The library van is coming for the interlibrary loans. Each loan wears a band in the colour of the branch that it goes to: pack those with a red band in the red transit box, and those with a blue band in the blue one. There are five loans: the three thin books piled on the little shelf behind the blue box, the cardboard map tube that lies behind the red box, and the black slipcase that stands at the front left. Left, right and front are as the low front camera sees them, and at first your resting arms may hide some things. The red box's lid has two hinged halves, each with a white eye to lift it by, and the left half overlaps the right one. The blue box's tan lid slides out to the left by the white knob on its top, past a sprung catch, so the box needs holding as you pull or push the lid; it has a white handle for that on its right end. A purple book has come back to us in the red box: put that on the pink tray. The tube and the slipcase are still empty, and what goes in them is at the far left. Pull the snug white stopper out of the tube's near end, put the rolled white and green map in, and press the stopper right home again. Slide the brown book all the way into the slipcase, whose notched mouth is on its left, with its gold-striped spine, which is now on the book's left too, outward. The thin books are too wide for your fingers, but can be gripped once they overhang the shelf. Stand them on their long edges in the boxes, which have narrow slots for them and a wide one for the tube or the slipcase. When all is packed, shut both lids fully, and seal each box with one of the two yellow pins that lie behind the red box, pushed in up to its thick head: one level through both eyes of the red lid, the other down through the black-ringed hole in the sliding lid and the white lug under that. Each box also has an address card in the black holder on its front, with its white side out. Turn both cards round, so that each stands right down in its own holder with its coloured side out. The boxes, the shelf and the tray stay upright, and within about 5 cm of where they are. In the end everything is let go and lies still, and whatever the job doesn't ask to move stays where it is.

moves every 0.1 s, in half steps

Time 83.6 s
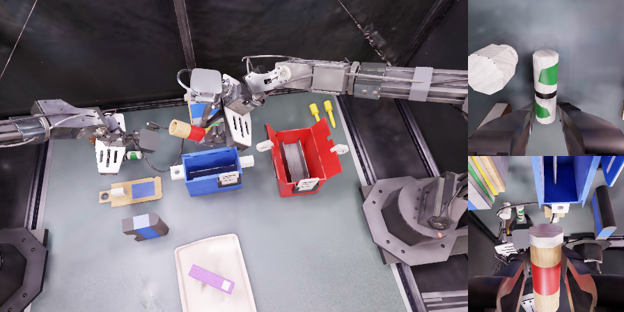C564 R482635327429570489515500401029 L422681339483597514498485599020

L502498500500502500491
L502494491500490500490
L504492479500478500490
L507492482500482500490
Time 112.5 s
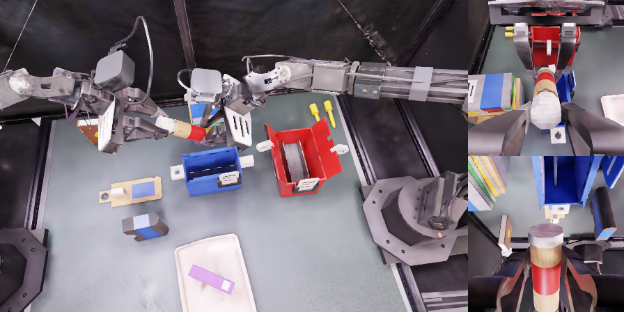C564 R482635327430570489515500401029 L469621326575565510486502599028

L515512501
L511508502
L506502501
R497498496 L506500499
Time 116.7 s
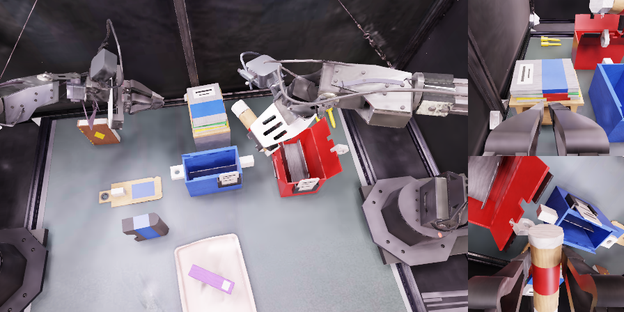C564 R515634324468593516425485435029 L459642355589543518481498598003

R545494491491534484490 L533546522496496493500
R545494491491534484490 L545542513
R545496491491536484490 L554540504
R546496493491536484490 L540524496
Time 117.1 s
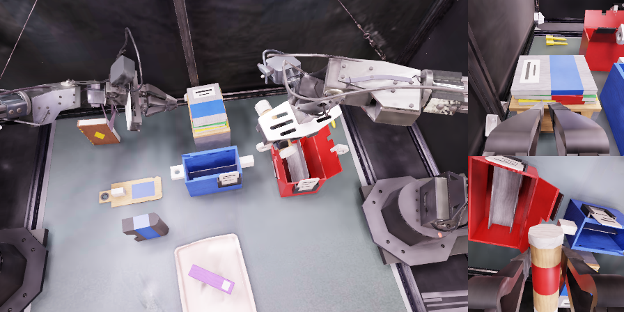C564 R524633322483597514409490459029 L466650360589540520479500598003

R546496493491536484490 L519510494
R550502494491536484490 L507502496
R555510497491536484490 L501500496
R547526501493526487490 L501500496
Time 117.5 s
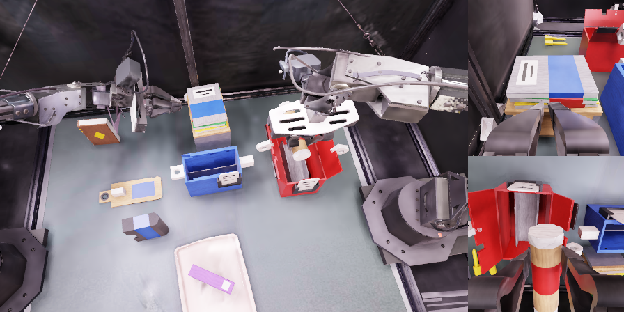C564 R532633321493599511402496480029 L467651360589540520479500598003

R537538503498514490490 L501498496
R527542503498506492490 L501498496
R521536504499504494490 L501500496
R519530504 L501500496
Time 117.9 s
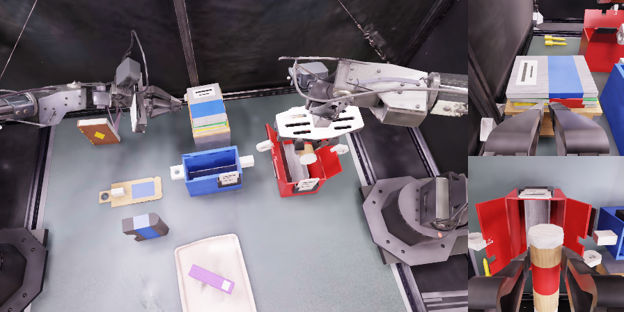C564 R536638321496599509401498484029 L468651360590540519479500598003

R517526503
R515526501 L501502496
R515524503501502496490
R515524503
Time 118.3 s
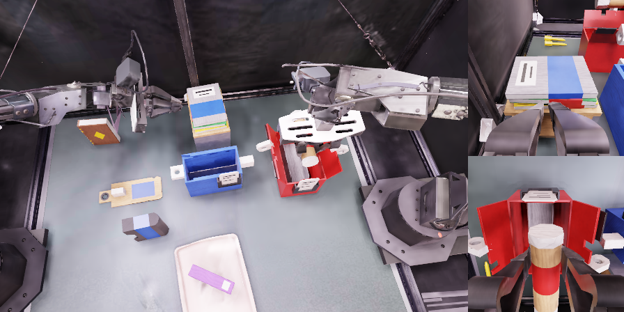C564 R538641321496599509401498485029 L468651359590540519479500598003

R515524503501504496490
R511518504
R509514504
R507510505
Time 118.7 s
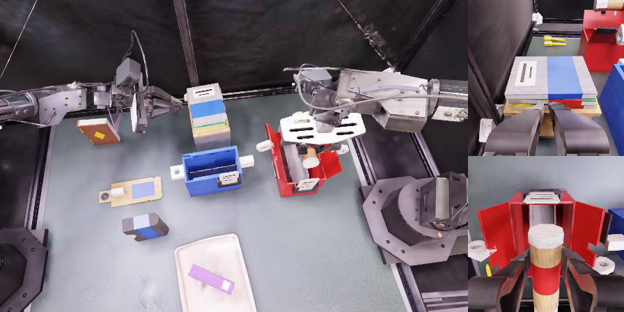C564 R538642321496599509401498486029 L468651359590540519479500598003

R507510505
R509510502
R507508503
R502506502
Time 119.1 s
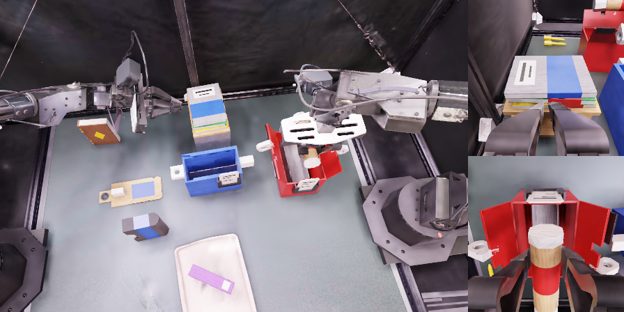C564 R539643321498599510401499486029 L468651359590540519479500598003

hold
hold
hold
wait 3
R500526500504498499490
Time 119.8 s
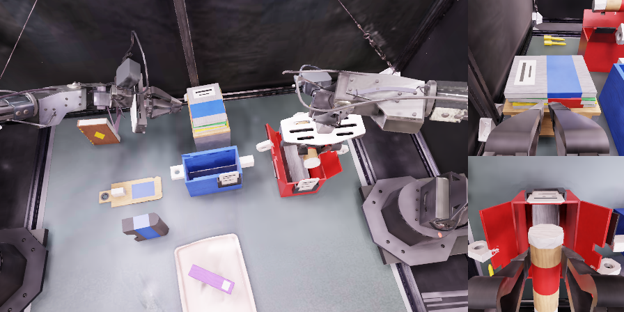C564 R539644321498599510401500487029 L468651359590540519479500598003

R500552500510498500490
R500562498508498500490
R499558494504496501490
R497552495
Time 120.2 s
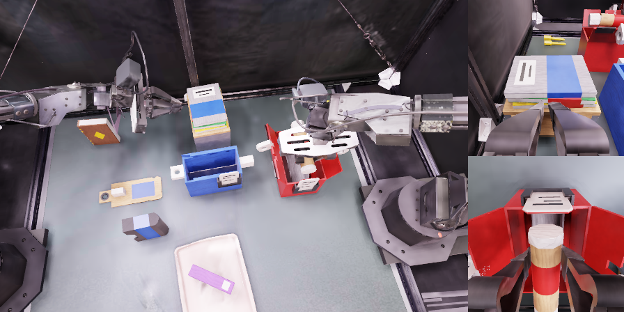C564 R540654322498599514401500487029 L468651359590540519479500598003

R497550495
R497546495
R499540494
R499532494
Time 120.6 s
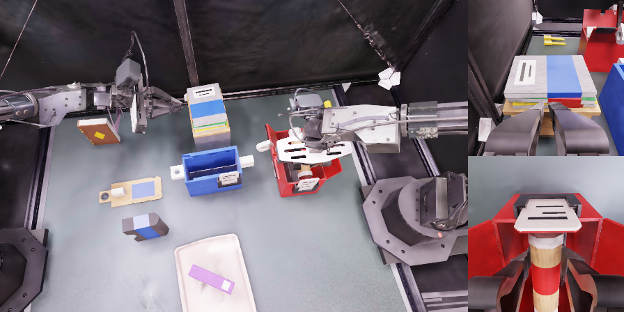C564 R540662322498599514401500487029 L468651359590540519479500598003

R499520494
R497516495
R497516495
R499518494
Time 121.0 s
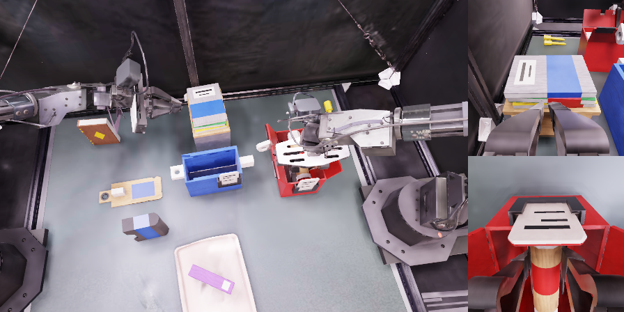C564 R539665322498599514401500487029 L468651359590540519479500598003

R497516495
R499516494
R499516494
R499508496
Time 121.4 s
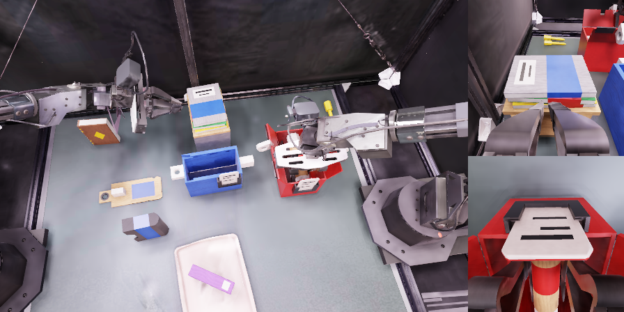C564 R539668322498599514401500487029 L468651359590540519479500598003

R499504496
R499502494
R499500494
R499500496
R499500496
R501500496
R499498496
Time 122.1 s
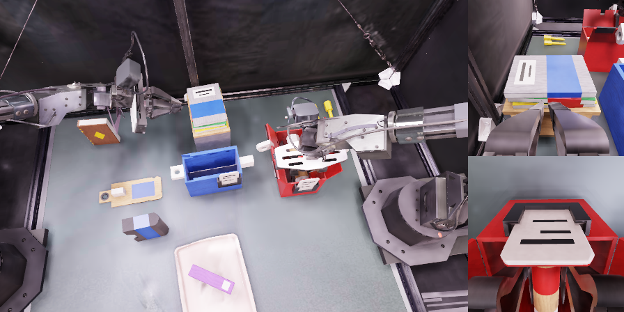C564 R539668322498599514401500486029 L468651359590540519479500598003

hold
hold
hold
hold
R500500500500500500514
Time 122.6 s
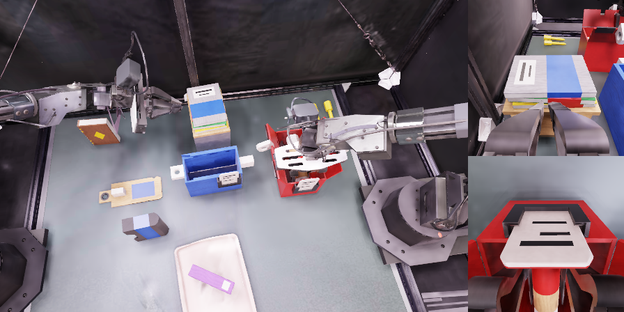C564 R539668321498599514401500486029 L468651359590540519479500598003

R498498500500500500509
R500498500500500500505
hold
hold
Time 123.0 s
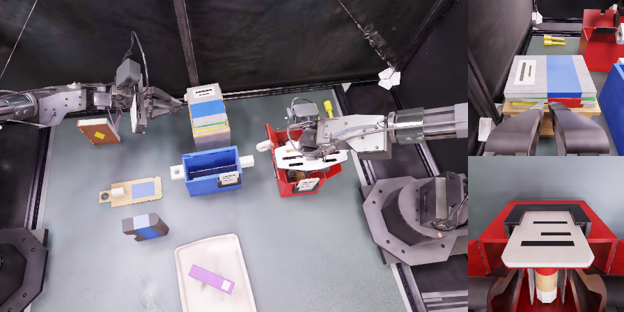C564 R540668321498599514401500486038 L468651359590540519479500598003

hold
R500470498 L511500502
R499440496 L519500504
R497418495 L530498506
R495440495 L524498509
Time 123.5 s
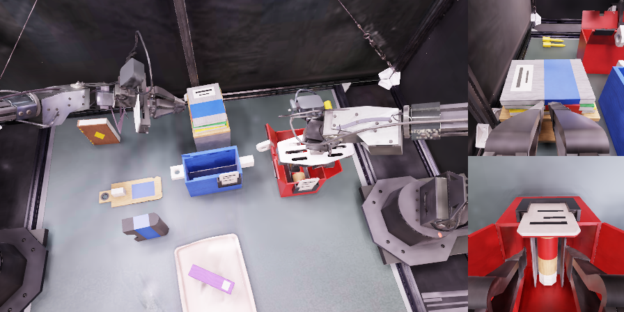C564 R540659321499599514401500487038 L470650359590540519480499598003

R494440499501498504500 L514502509
R491430504499498506500 L506506509
R491416506500498508500 L504506509
R491442506499500506500 L502506510
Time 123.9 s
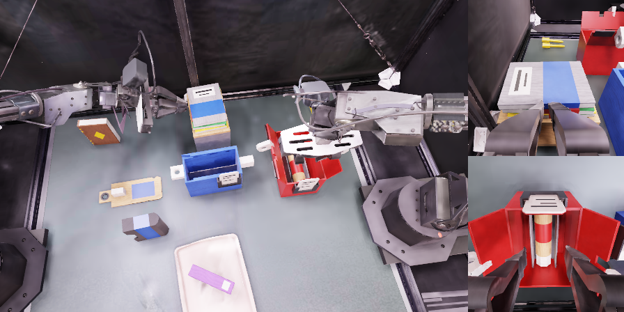C564 R539648320495599514401497485038 L471650359590540519480499598003

R477458527496500519500 L502506510
R460464547494500534500 L502502508
R451468563492502544500 L501502506
R448474565493502548500
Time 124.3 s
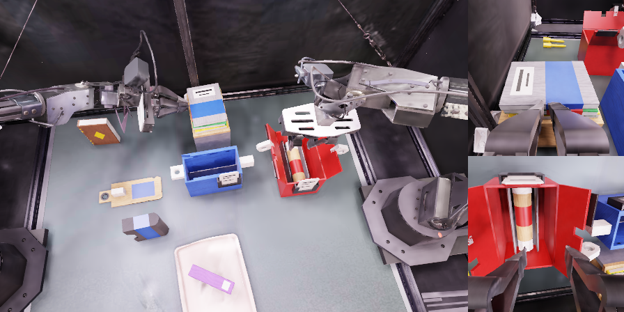C564 R534643325480597510403482484038 L472651360590540519480500598003

R446478568493502548500
R448480565491502549500
R450484565491502547500 L506498501
R452488565491504545500 L513500502
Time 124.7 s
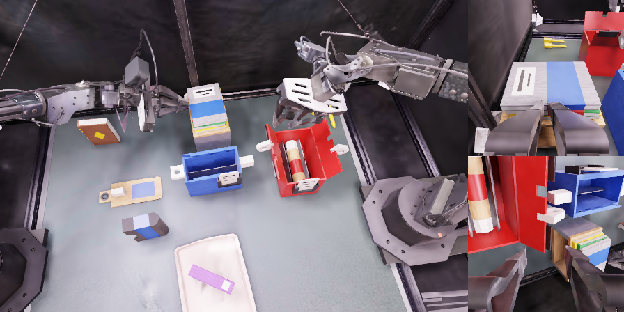C564 R523638337449586505415450484038 L472651360590540519479500598003

R452488565489504545500 L517500503
R452488565489504547500 L520500500
R452486567489504547500 L524500497
R452484569487504547500 L524502497
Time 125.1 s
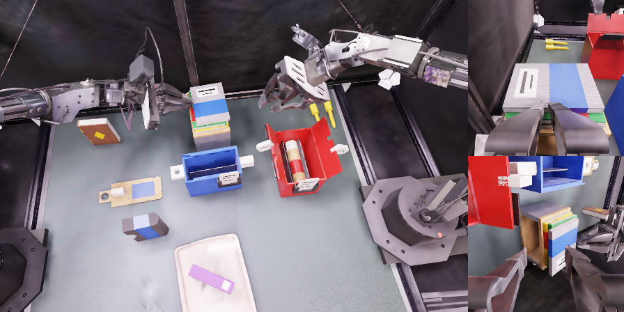C564 R515636347428569500432428486038 L475651361590540520478500598003

R454486566487504547500 L524502497
R452482569489504549500 L524502497
R457488562491504549500 L524502495
R464498556489504549500 L524502495
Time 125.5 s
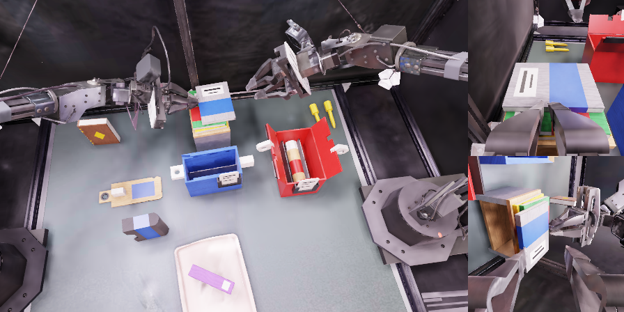C564 R507635357412546496454412491038 L478651362590540520478500598003

R473512548489504549500 L516500497
R480524541491506549500 L511502494
R491542528491506547500 L507502493
R498546519492506540500 L505500493
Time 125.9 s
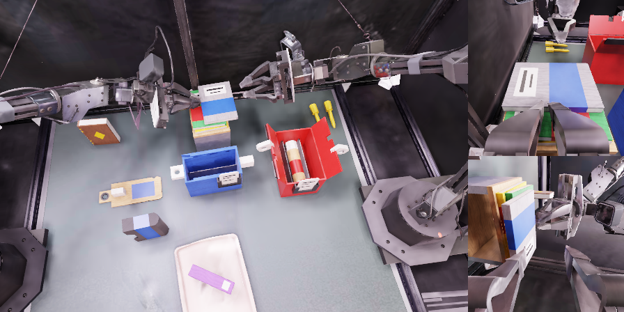C564 R503641361402520494480402495038 L479651362590540520478500598003

R503542514493506534500 L505500493
R504532511495504527500 L505500495
R506526511496504521500 L505500495
R508522511497504517500 L503500495
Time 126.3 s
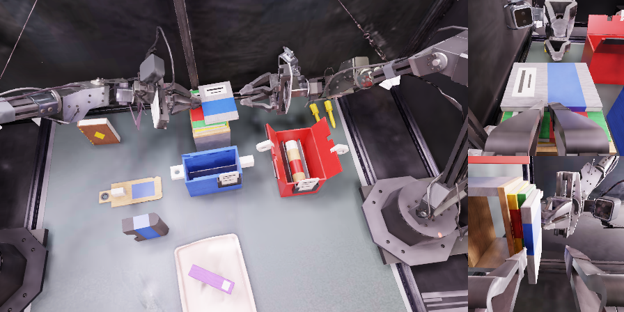C564 R503648362400506494495400499038 L480651362590540519479500598003

R508518511499504515500
R508514509501504514500
R508512509500504512500
R508512511500504512500
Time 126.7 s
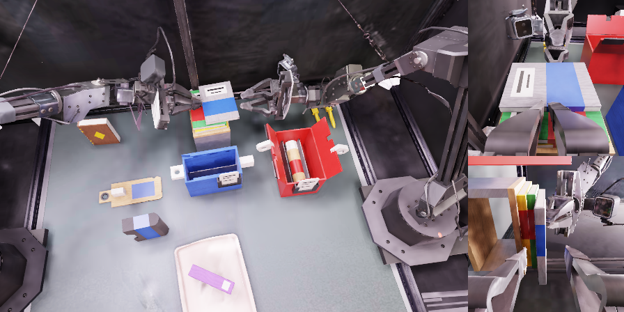C564 R503651362400499494501400501038 L480651361590540519479500598003

R506512511500504512500
R506504511502504508500
R505496513503504505500
R504494511505504503500
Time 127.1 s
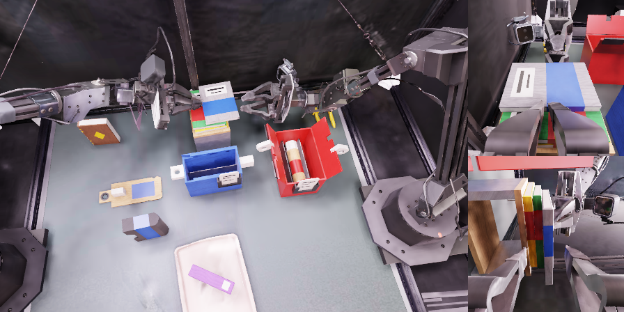C564 R503653362400496495504400502038 L480651361590540519479500598003

R504494511505504503500
R507492513505504503500
R507492513505504503500
R504496509
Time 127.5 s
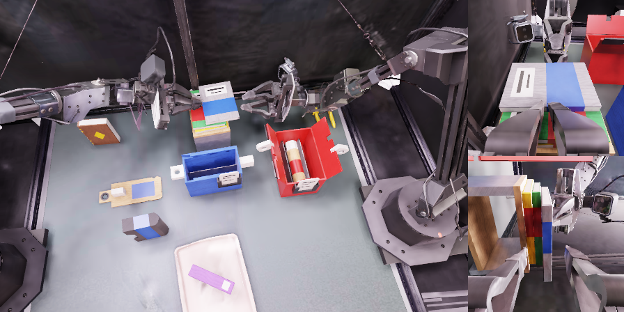C564 R504653362400495496505400501038 L480651361590540519479500598003

R501494506
R500496502
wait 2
R485498499
R473500499
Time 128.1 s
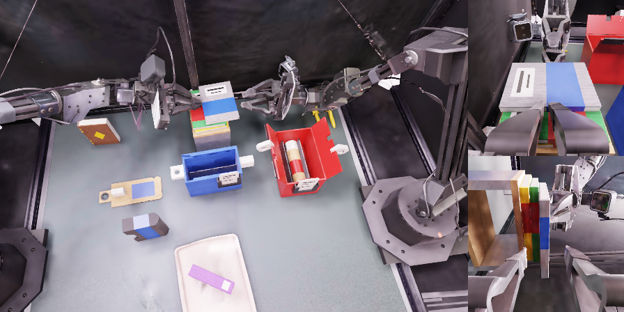C564 R503652364400494497506400500038 L480651361590540519479500598003

R467500498
R474504491
R478504492
R481504496
